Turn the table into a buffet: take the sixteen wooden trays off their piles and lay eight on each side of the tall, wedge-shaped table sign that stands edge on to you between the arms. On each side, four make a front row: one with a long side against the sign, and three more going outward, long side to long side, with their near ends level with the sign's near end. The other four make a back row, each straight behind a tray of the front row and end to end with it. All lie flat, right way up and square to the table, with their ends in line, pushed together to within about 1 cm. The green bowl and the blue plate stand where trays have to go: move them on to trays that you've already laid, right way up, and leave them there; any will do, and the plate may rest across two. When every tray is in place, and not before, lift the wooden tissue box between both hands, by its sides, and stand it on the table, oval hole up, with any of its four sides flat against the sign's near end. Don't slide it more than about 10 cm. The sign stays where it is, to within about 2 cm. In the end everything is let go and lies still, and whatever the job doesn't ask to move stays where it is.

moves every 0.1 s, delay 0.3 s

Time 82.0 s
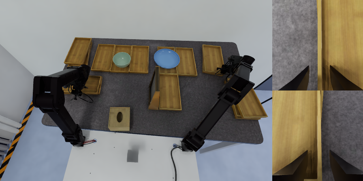C560 R658701409510576564599501483024 L399702363450587503506501600022

R500499501500501500495 L500501500500500500495
R500499501500501500495 L500501500500500500495
hold
hold
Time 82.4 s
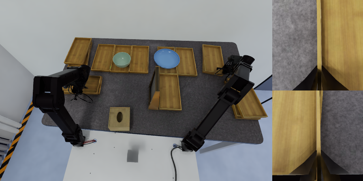C560 R658701410511576564598501483005 L399702363450587503506500600005

hold
hold
R500491500 L500491500
R500482500 L500482500
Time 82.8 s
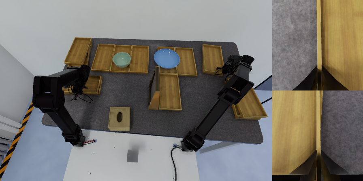C560 R658701410511576564598501482005 L399702364450587503506500600005

R497471498 L505471500500503500495
R495462497 L510464502501506500495
R489460490504498499495 L523472502501513501495
R484465482504497499495 L533481501501518501495
R478477469503497500495 L544490502501525502495
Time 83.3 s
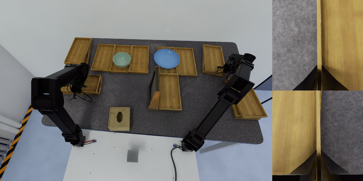C560 R657697408512578562598501481005 L400696363450587503509502600005

R475484462504496500495 L548494503502528503495
R471487455504495499495 L552491509502530502495
R469487453505495498495 L552484516503530502495
R467490451506494498495 L554474525503530501495
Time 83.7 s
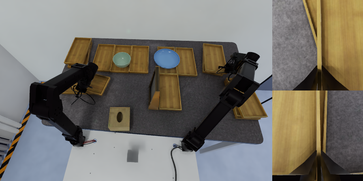C560 R650688398511579561598501481005 L414690362452587515534503594005

R467493450506494499495 L556467530503530500495
R467495450506494499495 L556466531502530500495
R466496450505494499495 L556469528500530500495
R465496450505494499495 L555480521500530499495
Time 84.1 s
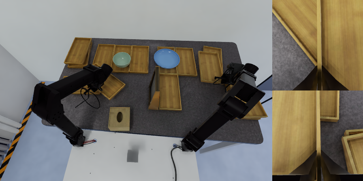C560 R637687377510579561599501483005 L434685367461586533568503573005

R465496449505494499495 L553490515500529499495
R465497450505494499495 L552504507500530499495
R464500451505494500495 L553513503501530498495
R469506463504494500495 L551527498501528497495
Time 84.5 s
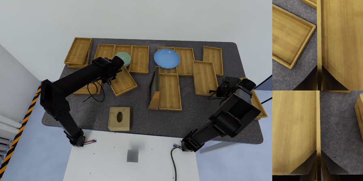C560 R623688355508578562599501486005 L455677375475586544590504543005

R473512474504494500495 L550537496501527497495
R480519489504495500495 L539541497502519496495
R485523499505496500495 L529540500503512496495
R492519507505497499495 L518530503503505496495
